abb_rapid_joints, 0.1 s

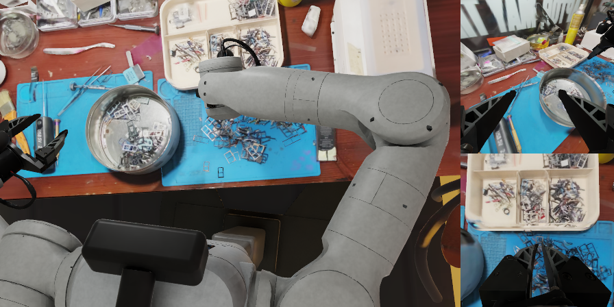R joints -7 -68 -21 -101 145 13 -61, 394 16 65, 25 10 -96, 21 -98 -5, 13. L joints 124 -80 -153 -121 2 30 -83, 252 400 176, 74 -31 -59, -38 -92 1, 82. Camera 135 -145 1019, 11 15 -98, 11 -98 -14
T_ROB_R: MoveAbsJ [-7.4,-67.5,-20.9,-100.6,145.3,13.0,-60.7], vmax, fine, tool0;
T_ROB_R: g_MoveTo 12.6;
T_ROB_L: MoveAbsJ [123.6,-80.2,-153.0,-121.3,2.3,29.6,-83.1], vmax, fine, tool0;
T_ROB_L: g_MoveTo 82.2;

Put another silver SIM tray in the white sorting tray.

T_ROB_R: MoveAbsJ [-9.7,-66.8,-16.9,-89.5,138.9,21.5,-57.3], vmax, fine, tool0;
T_ROB_R: g_MoveTo 6.1;
